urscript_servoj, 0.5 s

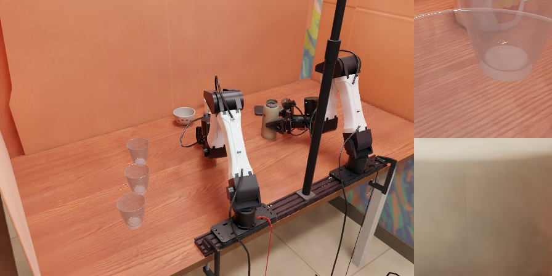R joints -7 119 23 81 -47 -10, 376 -173 71, 75 65 -15, 65 -76 -1, 66. L joints -17 134 52 69 16 5, 492 51 40, 82 -53 -21, -55 -84 -1, 72. Camera -588 741 782, 73 -45 -52, -53 -85 0
servoj([-0.1238, 2.0765, 0.3986, 1.4190, -0.8171, -0.1710]) # right
rq_move(70) # right
servoj([-0.3006, 2.3359, 0.9089, 1.1968, 0.2743, 0.0858]) # left
rq_move(53) # left

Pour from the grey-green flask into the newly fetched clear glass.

servoj([-0.1238, 2.0767, 0.4020, 1.4146, -0.8216, -0.1729]) # right
rq_move(88) # right
servoj([-0.3132, 2.3448, 0.9107, 1.1772, 0.2689, 0.0914]) # left
rq_move(73) # left
